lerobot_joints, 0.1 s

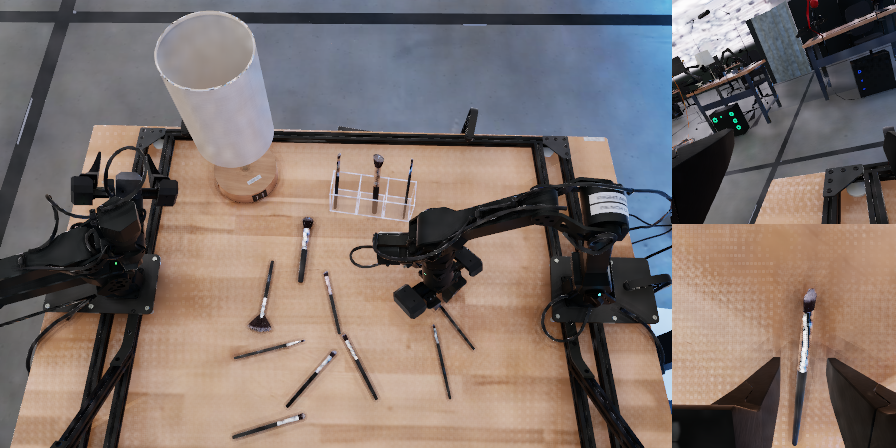R joints -5 111 67 -58 -16 48, -24 -178 17, -28 -20 -94, 58 -81 0, 23. L joints 19 1 4 -13 -84 13, 189 437 192, 97 22 -1, 20 -90 -39, 80. Camera -326 35 1025, 42 0 -91, 2 -100 1
{"right_j1.pos": -4.8, "right_j2.pos": 111.2, "right_j3.pos": 66.6, "right_j4.pos": -58.3, "right_j5.pos": -15.5, "right_j6.pos": 47.6, "right_grip.pos": 29, "left_j1.pos": 19.4, "left_j2.pos": 1.2, "left_j3.pos": 4.0, "left_j4.pos": -12.7, "left_j5.pos": -84.3, "left_j6.pos": 12.7, "left_grip.pos": 100}

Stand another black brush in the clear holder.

{"right_j1.pos": -4.7, "right_j2.pos": 112.0, "right_j3.pos": 66.2, "right_j4.pos": -57.2, "right_j5.pos": -15.6, "right_j6.pos": 47.7, "right_grip.pos": 29, "left_j1.pos": 19.4, "left_j2.pos": 1.2, "left_j3.pos": 4.0, "left_j4.pos": -12.7, "left_j5.pos": -84.3, "left_j6.pos": 12.7, "left_grip.pos": 100}
